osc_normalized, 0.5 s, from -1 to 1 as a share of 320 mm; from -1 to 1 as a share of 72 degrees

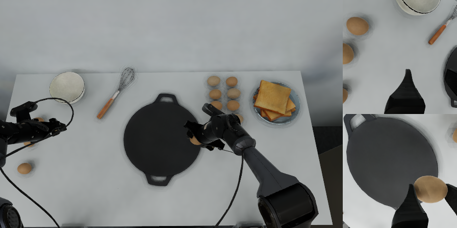R 319 -127 95, 8 29 -95, -49 -82 -29, 50. L 347 348 143, 34 -26 -90, 19 -92 34, 59. Camera 67 -48 985, 36 1 -93, -2 -100 -1

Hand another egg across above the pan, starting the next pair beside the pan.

[-0.043, -0.219, -0.039, -0.233, -0.107, 0.273, 0.10, 0.029, 0.355, -0.135, 0.168, 0.189, -0.016, -0.18]
